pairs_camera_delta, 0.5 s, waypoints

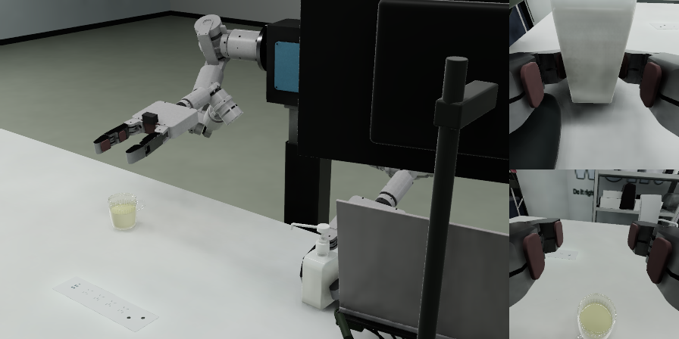R -377 -48 1832, -55 45 -71, -83 -20 52, 101. L 149 269 1569, -60 61 -52, -76 -23 60, 60. Base. Camera 867, 0 -93 -37

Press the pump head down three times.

R: position x=+7 y=+2 z=-4 rotation rx=+0.0 ry=-1.0 rz=-0.2 grip=-88 | L: position x=-40 y=-10 z=+25 rotation rx=+0.1 ry=-0.1 rz=+0.1 grip=-1 | base forward=+0 left=+0 turn_left=+0.2
